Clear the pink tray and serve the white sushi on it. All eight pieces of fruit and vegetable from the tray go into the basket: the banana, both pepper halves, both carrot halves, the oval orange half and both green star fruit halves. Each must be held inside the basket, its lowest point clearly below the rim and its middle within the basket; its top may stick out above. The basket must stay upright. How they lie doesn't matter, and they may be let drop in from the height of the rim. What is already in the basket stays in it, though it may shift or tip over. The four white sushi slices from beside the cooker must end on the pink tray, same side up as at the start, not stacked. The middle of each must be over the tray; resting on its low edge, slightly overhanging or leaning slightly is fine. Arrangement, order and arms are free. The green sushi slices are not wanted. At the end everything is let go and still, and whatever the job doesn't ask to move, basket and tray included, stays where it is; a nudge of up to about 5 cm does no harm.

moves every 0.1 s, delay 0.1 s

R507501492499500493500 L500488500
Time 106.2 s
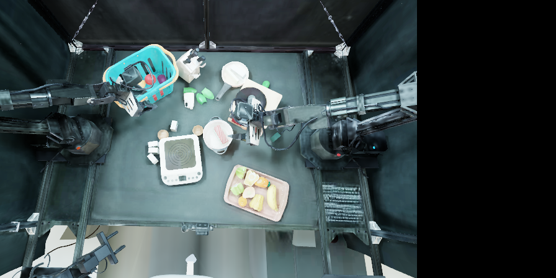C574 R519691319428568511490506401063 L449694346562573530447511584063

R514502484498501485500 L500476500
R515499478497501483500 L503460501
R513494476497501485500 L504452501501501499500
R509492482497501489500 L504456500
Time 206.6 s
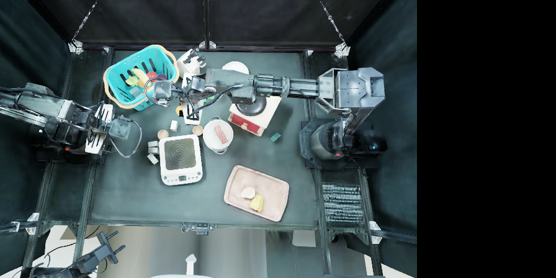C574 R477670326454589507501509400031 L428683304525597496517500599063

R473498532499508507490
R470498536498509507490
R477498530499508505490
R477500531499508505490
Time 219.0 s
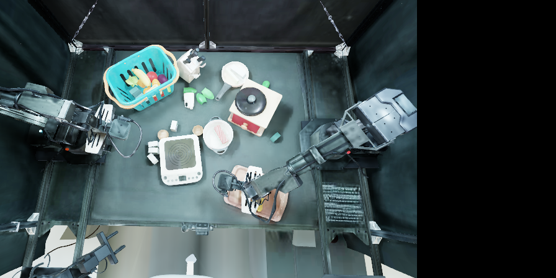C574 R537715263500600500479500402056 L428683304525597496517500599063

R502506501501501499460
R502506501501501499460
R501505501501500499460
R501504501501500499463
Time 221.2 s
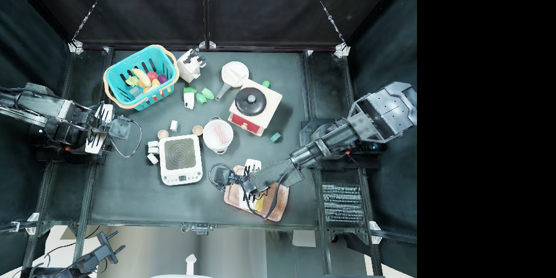C574 R533703269498600503479502402038 L428683304525597496517500599063

R461468532501501510490
R464471529501501510490
R474476520501500508490
R474478521501501508490
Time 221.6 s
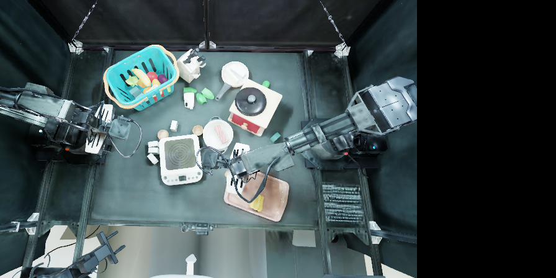C574 R521695280490599504478502403038 L428683304525597496517500599063

R471476523501500510490
R466475528501501511490
R473479523501501509490
R472480523501501509490
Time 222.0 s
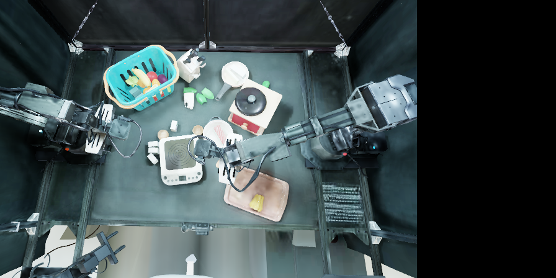C574 R513690287483598506478502403038 L428683304525597496517500599063

R470480524501500509490
R465478530502501510490
R473484524501502508490
R473485523501501508490
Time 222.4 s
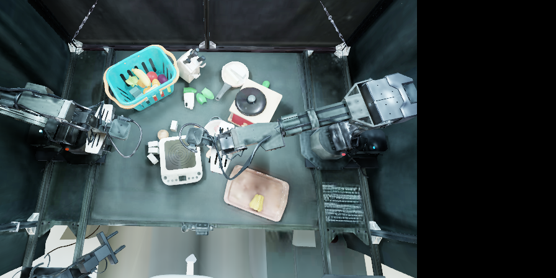C574 R505685294475596507477501403038 L428683304525597496517500599063

R470483525502500509490
R465481530502501510490
R473485525502502508490
R473484524502501509490
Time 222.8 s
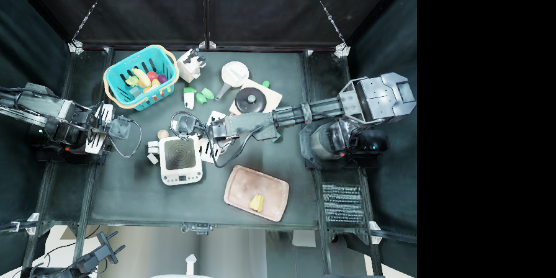C574 R496682302467594509477501403038 L428683304525597496517500599063

R470482526502500510490
R466481531502501511490
R473484526502502509490
R473483525502501509490
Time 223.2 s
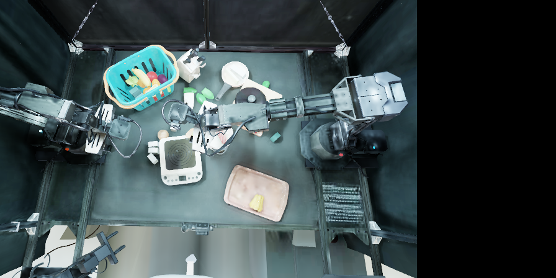C574 R488679309459591511476501403038 L428683304525597496517500599063

R470482526502500510490
R466480531502501511490
R474483527501502509490
R474483526502502509490
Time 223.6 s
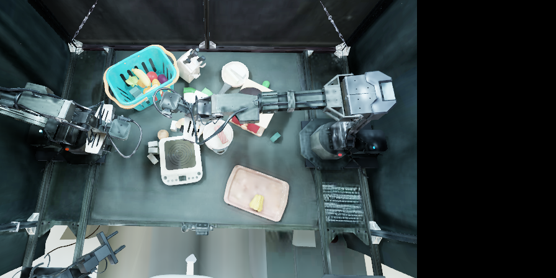C574 R479676317452587513476501403038 L428683304525597496517500599063

R470482527502501510490
R466481531502500511490
R474483526502501509490
R474483527502502509490
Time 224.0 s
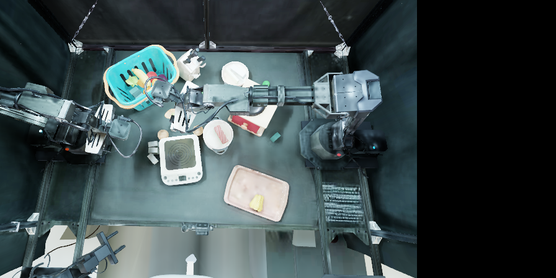C574 R470674325446583514476501403038 L428683304525597496517500599063

R471482528502501510490
R466482533502501511490
R475483528502501509490
R475484528502501509490
